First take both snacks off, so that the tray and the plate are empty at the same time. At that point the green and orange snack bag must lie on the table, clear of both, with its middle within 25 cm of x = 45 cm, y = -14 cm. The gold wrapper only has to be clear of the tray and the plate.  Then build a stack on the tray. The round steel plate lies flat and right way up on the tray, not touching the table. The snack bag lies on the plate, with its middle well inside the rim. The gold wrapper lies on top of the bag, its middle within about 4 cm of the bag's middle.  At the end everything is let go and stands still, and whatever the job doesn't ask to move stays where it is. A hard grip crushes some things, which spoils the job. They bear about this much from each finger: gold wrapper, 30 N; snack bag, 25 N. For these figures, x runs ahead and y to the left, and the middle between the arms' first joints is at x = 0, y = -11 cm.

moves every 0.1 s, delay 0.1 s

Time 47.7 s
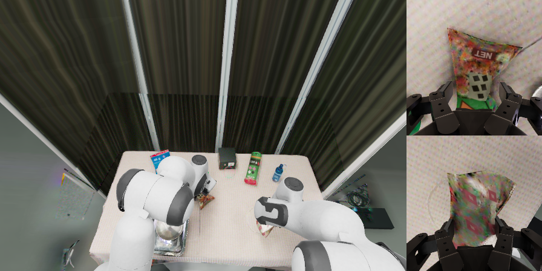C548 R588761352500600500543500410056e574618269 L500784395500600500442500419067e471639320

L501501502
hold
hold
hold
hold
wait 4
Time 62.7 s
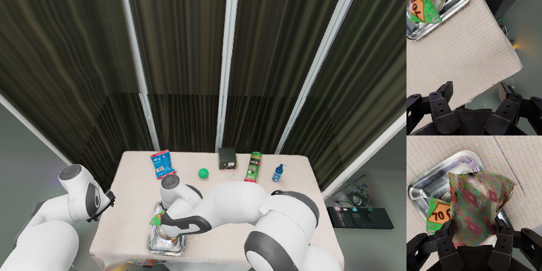C548 R470759352497600501586503449056e550629294 L396735348500600502441501419068e439621248

R485513505499501496500 L502499494
R491516505499501496500 L502499494
R495517505500502496500 L502499494
R496517505500502496500 L503498496
R496517506500502496500 L503498497
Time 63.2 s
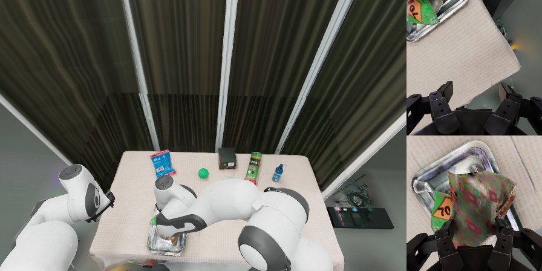C548 R466762352497600499587502451056e547632298 L396736347500600500441500420068e439621248

R495516506501502497500 L503498499
R494516506501502497500 L502498499
R494514506501502497500 L502499499
R495512506 L501499499
R496509507
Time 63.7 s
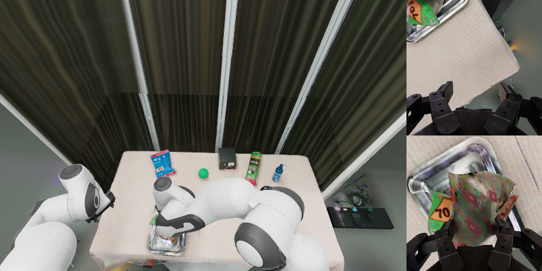C548 R465766352498600499587501451056e545634300 L397735346500600500441500420068e438622247

R497508507
R497507507
R497506506 L502499499
R497506506 L502499499
R498507506
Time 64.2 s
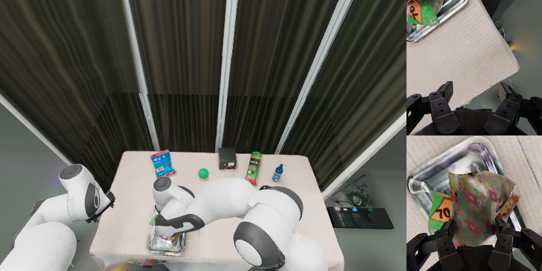C548 R464766352498600499587501451056e545635300 L397735346500600500441500419068e438622247

R498507506
R498507506
R498507506
R498507506
R498506504
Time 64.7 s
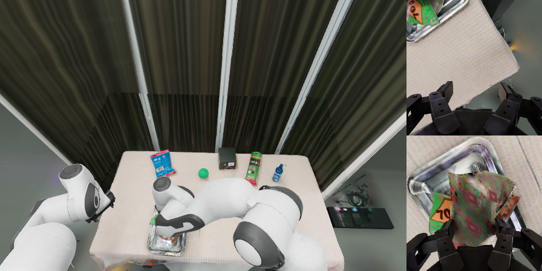C548 R464767353499600499587501450056e545635301 L397735346500600500441500419068e438622246

R498505503
R499502501
hold
hold
R502498500
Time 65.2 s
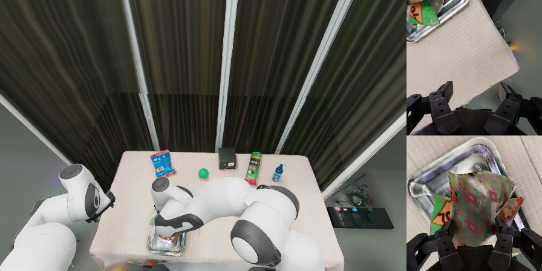C548 R463768354499600500586500449056e543636302 L397735346500600500441500419068e438622246

R502499500
R502499500
R502499500
R502499500
R502499499
R502499499
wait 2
R501503500
R501507500
R500511500
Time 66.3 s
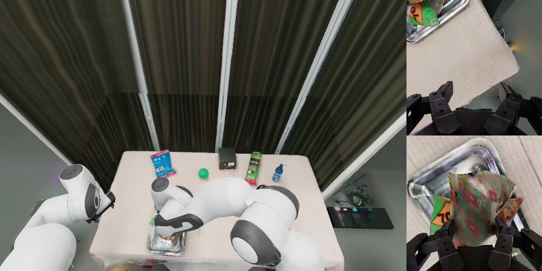C548 R464768354500600500586500449056e543636302 L397735346500600500441500419068e438622246

R500513500
R499511500
R497507500
R496504501
R496502501
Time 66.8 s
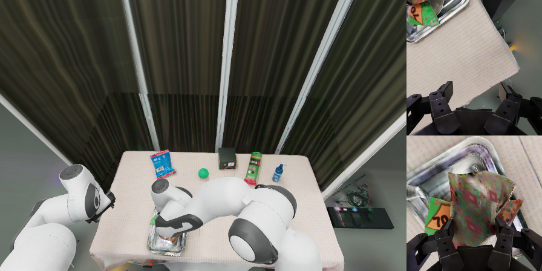C548 R465771353502600499586498449056e542638303 L397735346500600500441500419068e438622246

R497502501501500502529
R497502501500500502529
R497502501500500502525
R497502501500500502516
R497502501500500502507
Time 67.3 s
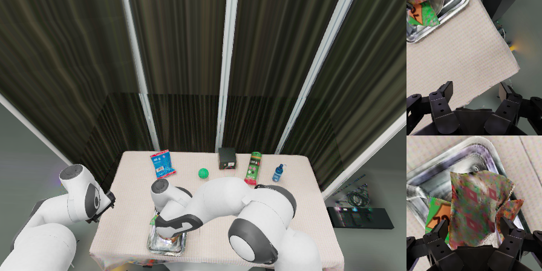C548 R465771353502600499586498449081e542638303 L397735346500600500441500419068e438622246

R497502501
R497502500
R498501500
hold
hold
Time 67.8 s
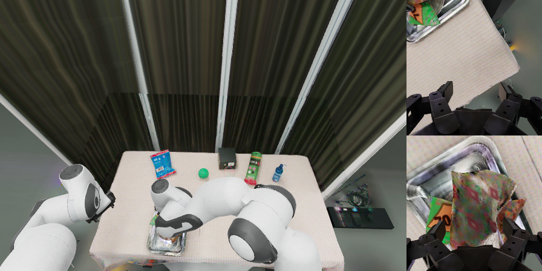C548 R464772354501600499586499449084e542638303 L397735346500600500441500419068e438622246

hold
hold
R500492500
R500484500
R501473499
R502463499
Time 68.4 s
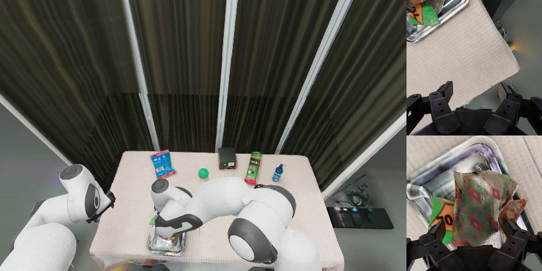C548 R463771354500600500586500449084e543637303 L397735346500600500441500419068e438622246

R504449497
R506439495
R507433494
R508431493499498498500
R509449493499498498500
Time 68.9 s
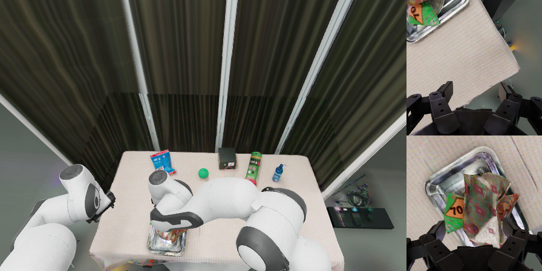C548 R462754356498600501585502448084e546632297 L397735346500600500441500419068e438622246

R509469492498498498500
R510486492497498498500
R509496492497498498500
R509499492497498498500
R508499492497498498500
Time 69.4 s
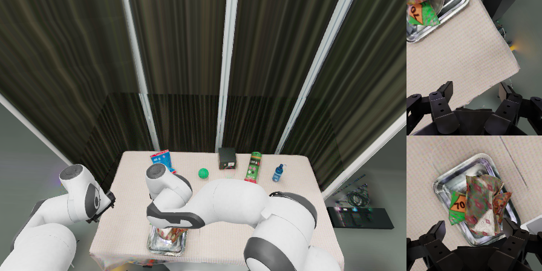C548 R462745356499600503585502448084e549628291 L397735346500600500441500419068e438622246

R508499492497498498500
R507498492497498498500
R507498492497498498500
R507498492497498499500
R507498492497498499500
R507498492497498499500
R507498492497498499500
R507498492497498499500
R507498493
R506498494
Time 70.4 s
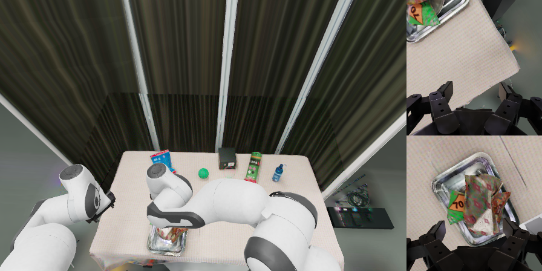C548 R462745355499600501586502449084e549628292 L397735346500600500441500419068e438622246

R506498494
R506498494
R506498494
R506497494
R506497494
R505497495
R505497496
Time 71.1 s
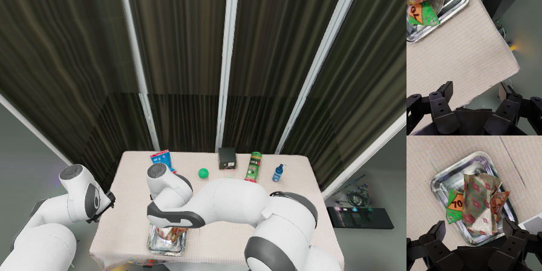C548 R463745355499600500586501449084e549628292 L397735346500600500441500419068e438622246

R505497496
R505497496
R505497496
R504497497
R503497498
R502498499
R501499499
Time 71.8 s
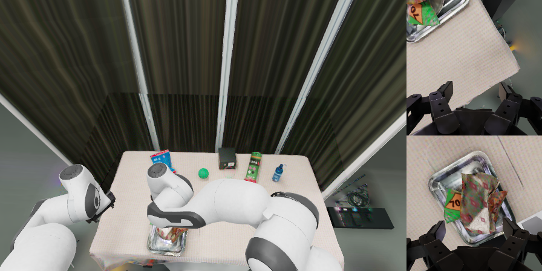C548 R464744354500600500586500450084e549628291 L397735346500600500441500419068e438622246

hold
hold
hold
hold
hold
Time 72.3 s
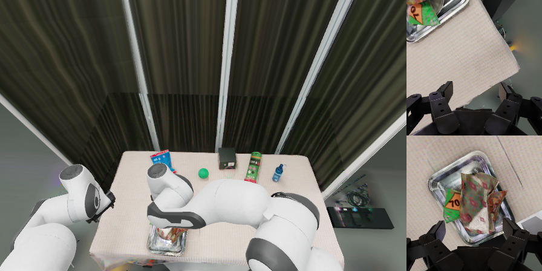C548 R464744354500600500586500450084e549628291 L397735346500600500441500419068e438622246

done
